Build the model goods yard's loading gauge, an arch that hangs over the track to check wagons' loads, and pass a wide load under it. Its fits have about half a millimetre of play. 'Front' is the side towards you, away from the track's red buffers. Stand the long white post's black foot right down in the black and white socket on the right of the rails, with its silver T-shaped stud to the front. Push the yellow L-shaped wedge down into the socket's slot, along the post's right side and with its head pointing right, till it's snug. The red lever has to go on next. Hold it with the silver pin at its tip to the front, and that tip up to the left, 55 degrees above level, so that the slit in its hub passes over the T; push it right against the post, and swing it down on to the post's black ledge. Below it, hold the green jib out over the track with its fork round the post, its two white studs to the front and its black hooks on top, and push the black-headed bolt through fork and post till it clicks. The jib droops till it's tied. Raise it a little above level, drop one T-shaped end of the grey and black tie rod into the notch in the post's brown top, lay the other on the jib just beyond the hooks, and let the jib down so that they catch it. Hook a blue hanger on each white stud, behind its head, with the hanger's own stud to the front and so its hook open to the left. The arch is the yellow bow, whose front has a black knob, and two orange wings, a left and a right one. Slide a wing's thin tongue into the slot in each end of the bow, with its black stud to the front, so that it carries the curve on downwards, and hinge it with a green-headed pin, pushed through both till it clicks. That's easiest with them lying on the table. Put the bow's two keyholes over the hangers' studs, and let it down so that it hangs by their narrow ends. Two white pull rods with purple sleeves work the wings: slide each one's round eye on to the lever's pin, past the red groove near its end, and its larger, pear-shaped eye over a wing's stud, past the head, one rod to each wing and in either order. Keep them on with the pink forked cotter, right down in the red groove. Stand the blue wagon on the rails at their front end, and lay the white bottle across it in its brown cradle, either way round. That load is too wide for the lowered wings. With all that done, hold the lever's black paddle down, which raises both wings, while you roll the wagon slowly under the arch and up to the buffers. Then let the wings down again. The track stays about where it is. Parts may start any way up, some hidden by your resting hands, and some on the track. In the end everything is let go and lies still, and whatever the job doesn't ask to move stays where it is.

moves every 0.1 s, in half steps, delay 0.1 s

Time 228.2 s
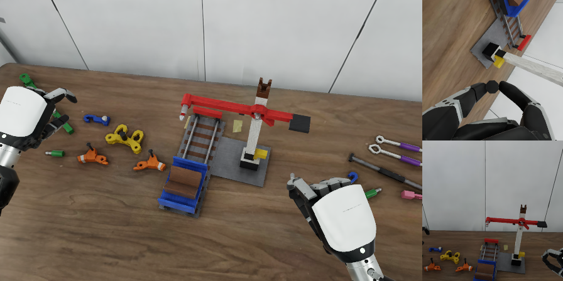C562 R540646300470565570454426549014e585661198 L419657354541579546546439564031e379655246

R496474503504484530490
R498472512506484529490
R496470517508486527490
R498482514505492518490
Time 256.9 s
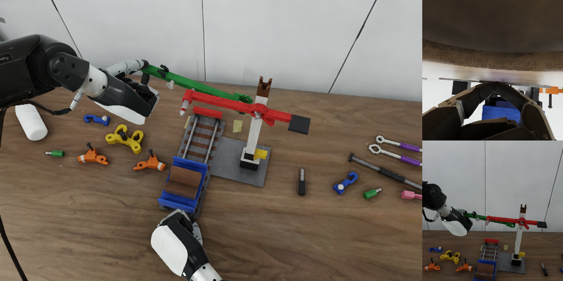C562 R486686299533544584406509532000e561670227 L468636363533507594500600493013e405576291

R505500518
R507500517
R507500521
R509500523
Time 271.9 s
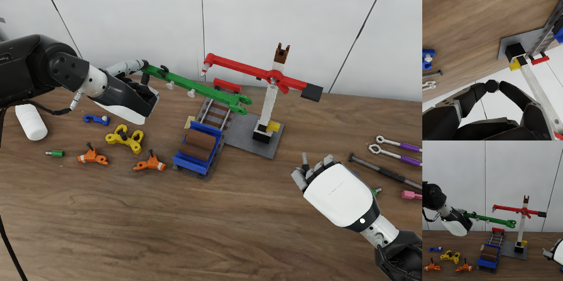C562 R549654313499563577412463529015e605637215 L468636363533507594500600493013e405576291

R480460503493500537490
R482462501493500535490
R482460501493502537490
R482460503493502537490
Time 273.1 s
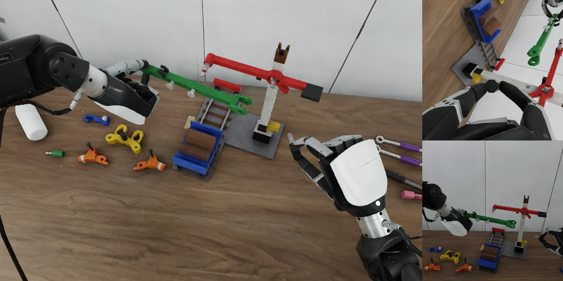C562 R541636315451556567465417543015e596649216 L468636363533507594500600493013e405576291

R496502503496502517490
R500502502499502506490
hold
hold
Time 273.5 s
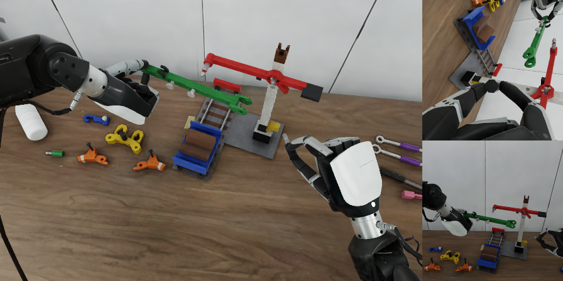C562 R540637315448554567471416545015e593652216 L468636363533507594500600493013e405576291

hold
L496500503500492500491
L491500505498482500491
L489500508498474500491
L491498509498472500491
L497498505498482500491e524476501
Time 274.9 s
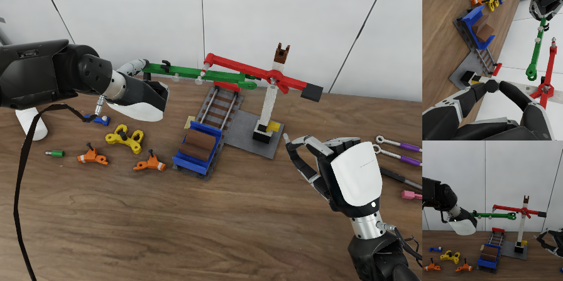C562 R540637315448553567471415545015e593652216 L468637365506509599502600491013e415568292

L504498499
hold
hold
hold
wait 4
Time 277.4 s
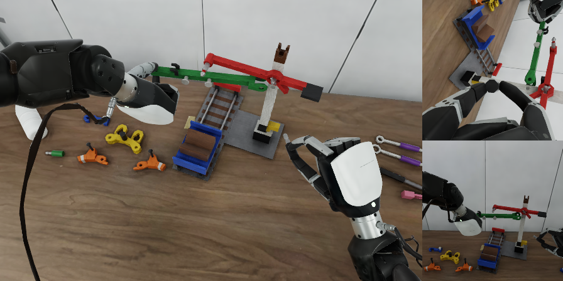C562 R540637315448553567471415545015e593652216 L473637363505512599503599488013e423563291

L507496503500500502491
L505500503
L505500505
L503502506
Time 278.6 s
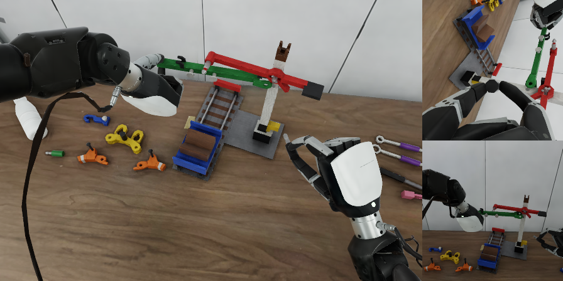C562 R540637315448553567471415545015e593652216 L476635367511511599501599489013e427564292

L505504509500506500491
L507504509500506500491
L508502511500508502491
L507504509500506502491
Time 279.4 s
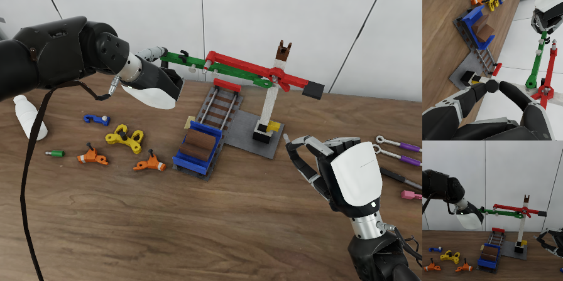C562 R540637315448553567471415545015e593652216 L477635371517511598500599489013e429567293

hold
hold
hold
L496500503
L492500503
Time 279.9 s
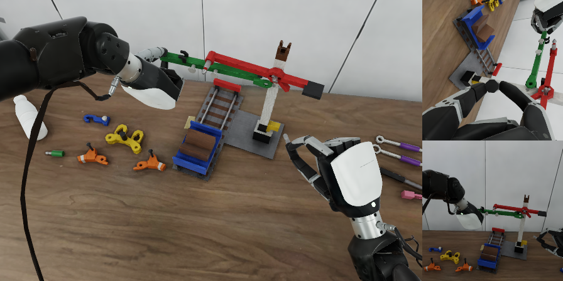C562 R540637315448553567471415545015e593652216 L477635371517511598500599489013e429567293

L487500506
L483500507
L479500507
L479500507
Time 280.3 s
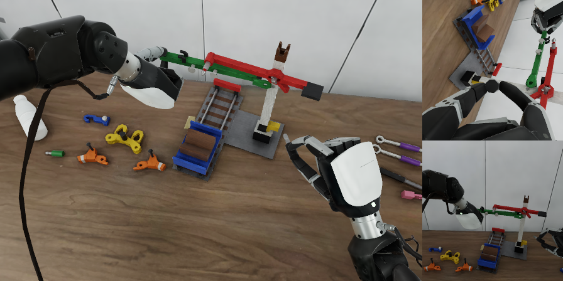C562 R540637315448553567471415545015e593652216 L477635371518511598501599489013e428568293

L485500506
L488500504e486508502
L492500503e488506502
L492502503
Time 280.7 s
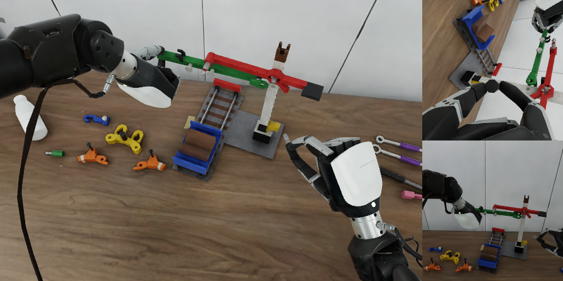C562 R540637315448553567471415545015e593652216 L476635372519511598500599489012e427568293

L492502501
L490502503
L492500501
L494500501
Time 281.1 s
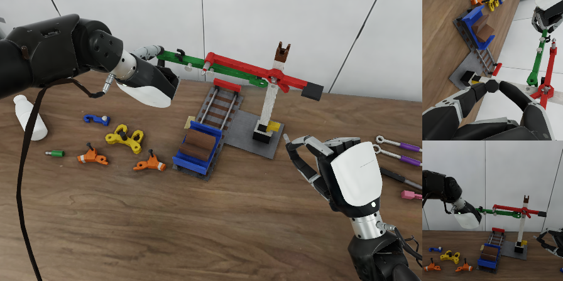C562 R540637315448553567471415545015e593652216 L475635372518511598501599489012e426569294

hold
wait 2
L502500498
L501498496500496500491
L499498494
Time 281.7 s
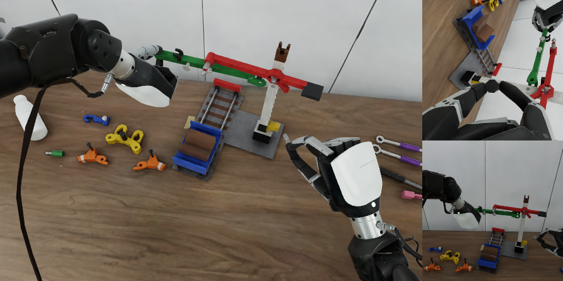C562 R540637315448553567471415545015e593652216 L474636372517512598500599488012e426569293

L501498492
L501496494500496498491
L501496494
L501496492500496500491
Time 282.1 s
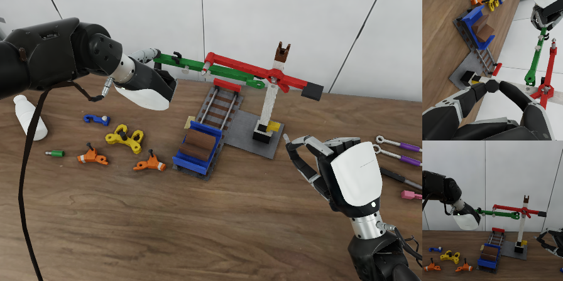C562 R540637315448553567471415545015e593652216 L474636371515512598500599488012e425568293

L501496492
L501496492500496500491
L499498492
L499498492498496500491
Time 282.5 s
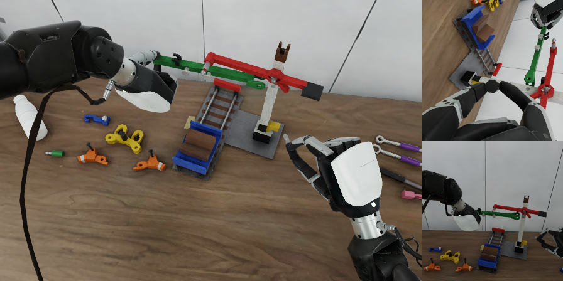C562 R540637315448553567471415545015e593652216 L473636369513512598499599488012e425567293

L499498492
L501496494500496498491
L501496492
L501498492500496500491
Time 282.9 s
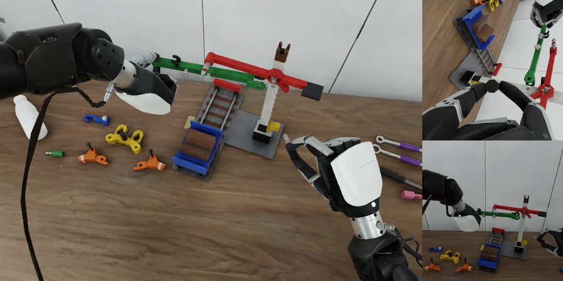C562 R540637315448553567471415545015e593652216 L473636368511513599499599487012e425566292

L501498492
L505498491498496500491
L505498491
L503496493
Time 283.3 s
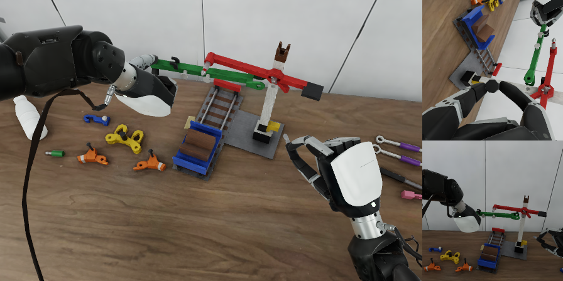C562 R540637315448553567471415545015e593652216 L472636367508513599499599487012e425564292

L505498491500498500491
L503498492500496500491e511486494
L503498492e511486494
L501496494500498502491
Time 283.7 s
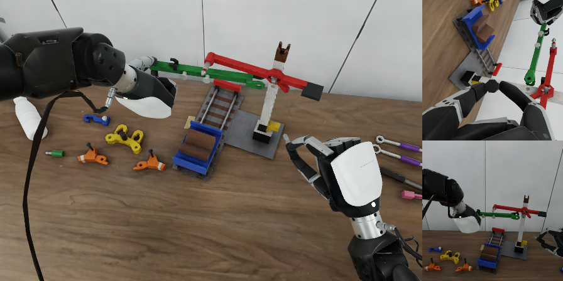C562 R540637315448553567471415545015e593652216 L471636366505514599499599486012e425563291

L507498491
L509498493
L508500497
L506500499
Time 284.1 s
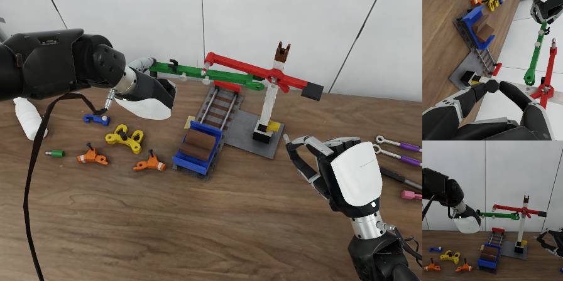C562 R540637315448553567471415545015e593652216 L472636365505514599499599486012e426562291

L506500499
L506500497
L504500499
hold
hold
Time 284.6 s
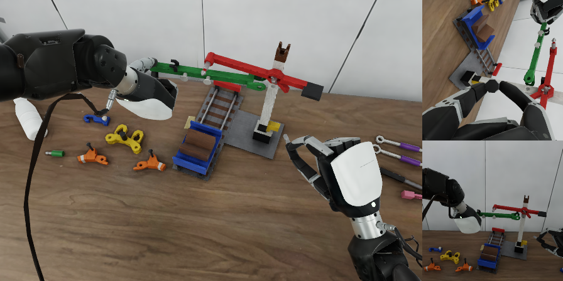C562 R540637315448553567471415545015e593652216 L472636364505514599499599486012e426562291

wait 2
L504500497
L506500497500498498491
L506500497
L505500495
L507500495500500498491
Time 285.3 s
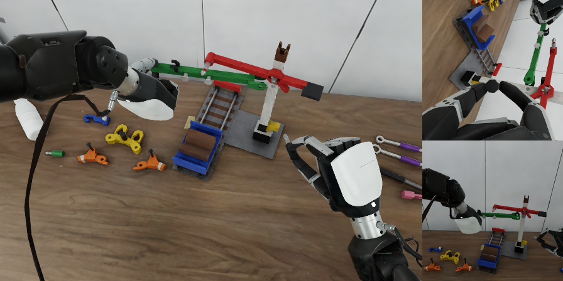C562 R540637315448553567471415545015e593652216 L473636364504514599500599486012e427562291

L510498497
L506500501
L505502503
L505502505
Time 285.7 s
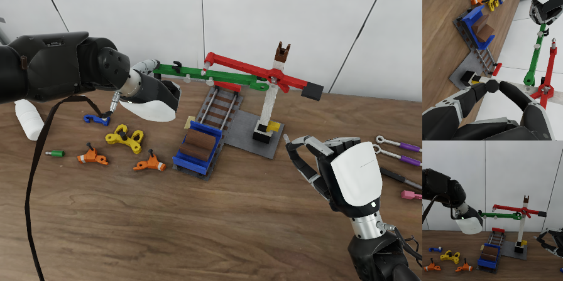C562 R540637315448553567471415545015e593652216 L474636364504514599501599486012e427562291

L505500509
L508500511500504498491
L508500513500506498491
L506500513502506500491
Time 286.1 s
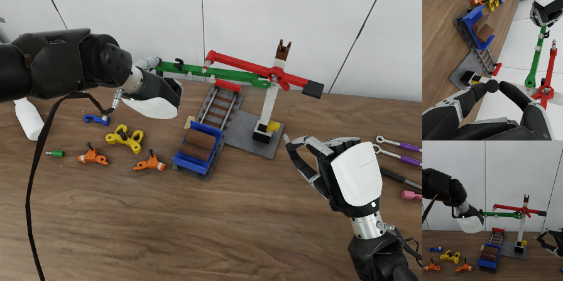C562 R540637315448553567471415545015e593652216 L475636365505514599501599486012e428562291

L506500513502506500491
L508500513500508500491
L506500513
L504500514502506500491
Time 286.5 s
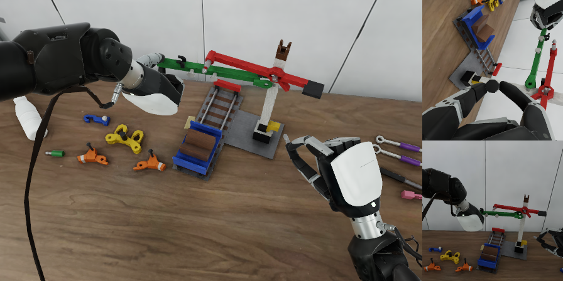C562 R540637315448553567471415545015e593652216 L476636367509514599501599486012e429564292

L506502515502508500491
L506502511
L506502511500506500491
L508502511500508500491
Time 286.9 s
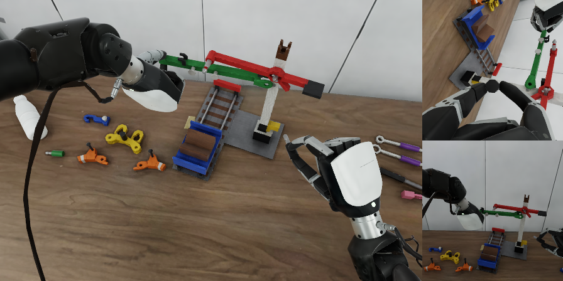C562 R540637315448553567471415545015e593652216 L477636369513514598500599486012e429566293

L508502511
L509502509500506500491
L512502510500508500491
L509500509502506500491
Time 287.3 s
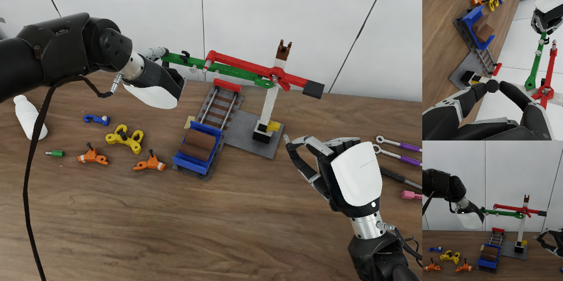C562 R540637315448553567471415545015e593652216 L478636371516514598500599486012e430568293

L511502508502506500491
L513502508500508500491
L513502506500506500491
L513502504500506500491
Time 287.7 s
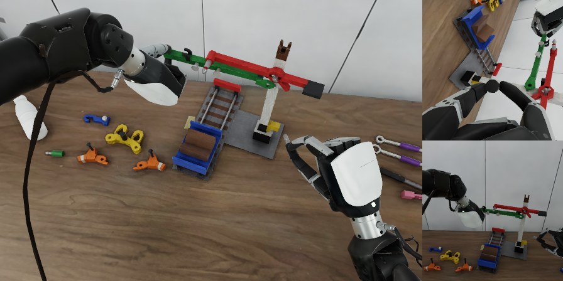C562 R540637315448553567471415545015e593652216 L480635373520513597499599487012e431570294

L511502505500506500491e501518506
L513504504500506500491
L511504505500504498491
L505504503
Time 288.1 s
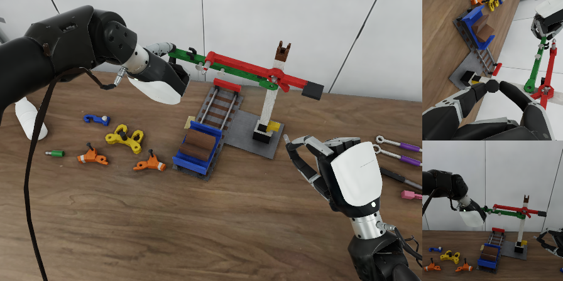C562 R540637315448553567471415545015e593652216 L482635373523513596499599487012e432572295

hold
hold
hold
hold
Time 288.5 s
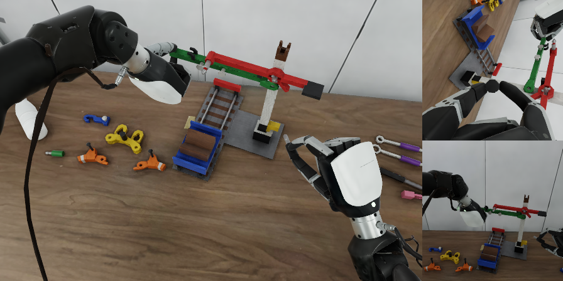C562 R540637315448553567471415545015e593652216 L482636374524513596499599487012e432573295

hold
hold
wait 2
R497494508508506503490
R495490519515510506490
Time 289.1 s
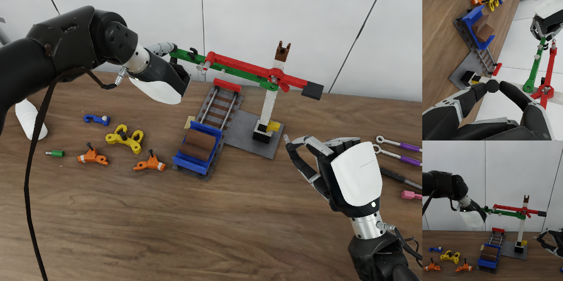C562 R540636316449553568471415544015e592653216 L482636374524513596499599487012e432573295

R488488528522516509490
R485486533526522510490
R479486533526524514490
R476488532524524515490
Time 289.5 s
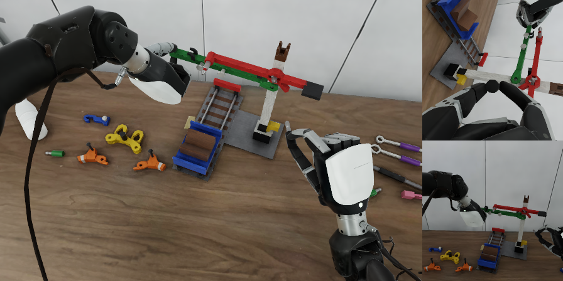C562 R540634320457539582480408533015e583660219 L482636374524513596499599487012e432573295

R472492530522528513490
R470494529522530511490e378556522
R459498524518530512490e361554518
R460502520514528516490
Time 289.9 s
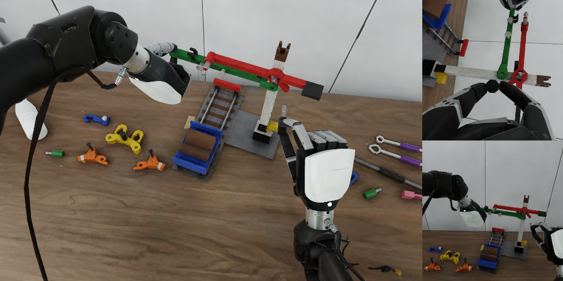C562 R535632325474522594490403520015e566669224 L482636374524513596499599487012e432573295

R469506513508518513490
R478506515505512507490
R484502516505512503490e423510509
R482500517505510503490e418508508
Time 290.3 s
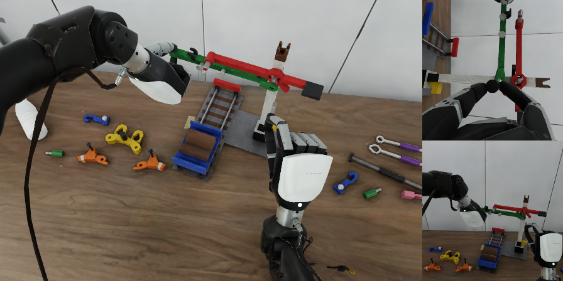C562 R530634327485515598497401515015e549674226 L482636374524513596499599487012e432573295

R488502514501508508490
R494504515501504504490
R498498514
R500496516e466496513
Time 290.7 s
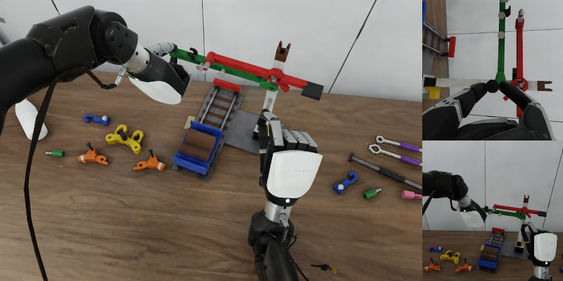C562 R527634330489514598500401514015e539674228 L482636374524513596499599487012e432573295

R498494514e461498510
R501498510
R501500506
hold
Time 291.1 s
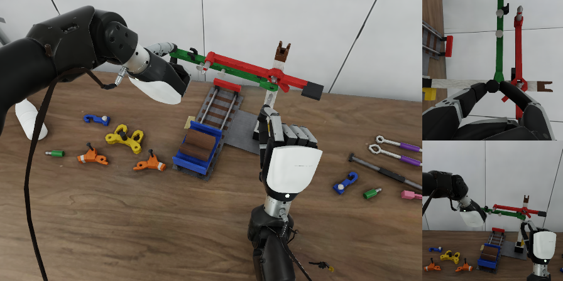C562 R528634332490513599500401513015e535674229 L482636374524513596499599487012e432573295

hold
hold
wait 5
R501500504
R503498506498500502490
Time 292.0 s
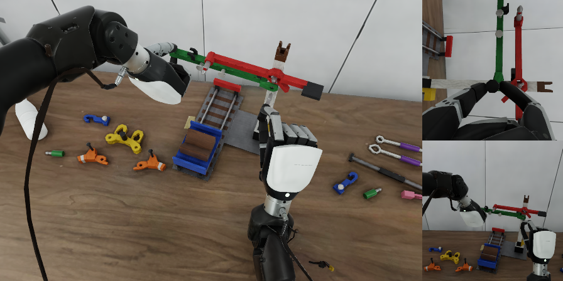C562 R528634332489513599500401513015e534674230 L482636374524513596499599487012e432573295

R503498508
R501496510
R501496506
Re488500502
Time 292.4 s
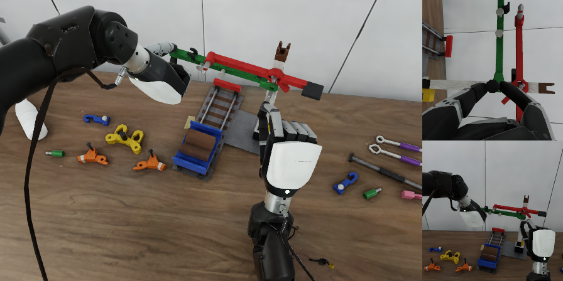C562 R527634334489514598500401514015e534673231 L482636374524513596499599487012e432573295

Re490500499
hold
hold
hold
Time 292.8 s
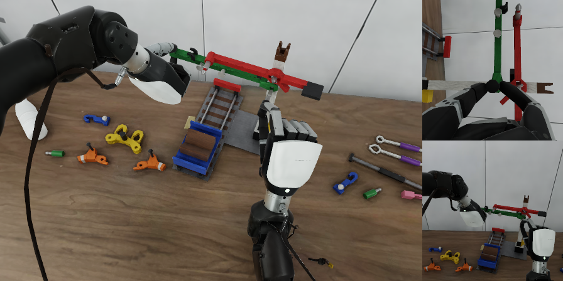C562 R528633334489513599501401514015e533673231 L482636374524513596499599487012e432573295

R502504500
R502504502498502500490
R502504502
R500504502498500502490
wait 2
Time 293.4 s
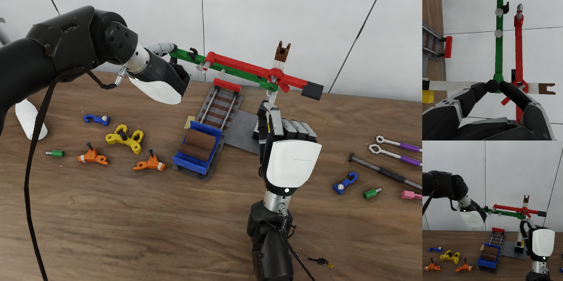C562 R527634334489514598501401514015e533673231 L482636374524513596499599487012e432573295

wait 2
R500500502
R500498502
R501498504
R503498506
R503498506502500498490
R505496505
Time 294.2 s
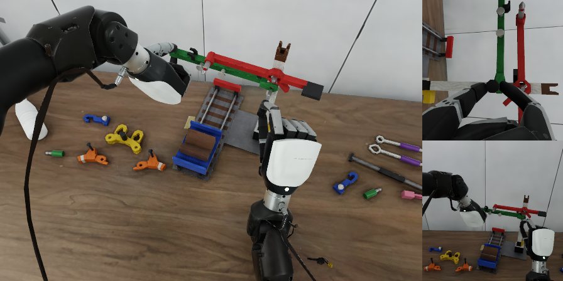C562 R528634335489515598502401515015e533673232 L482636374524513596499599487012e432573295

R505496505
R509496505
R509498507
R509498507
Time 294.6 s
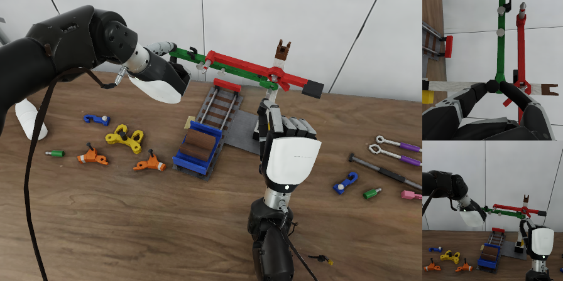C562 R528634336489515598501401515015e533673232 L482636374524513596499599487012e432573295

R500500500
R500500500
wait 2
R504502497
R506504497
R506500497
R506496497
R504494499
R502494500
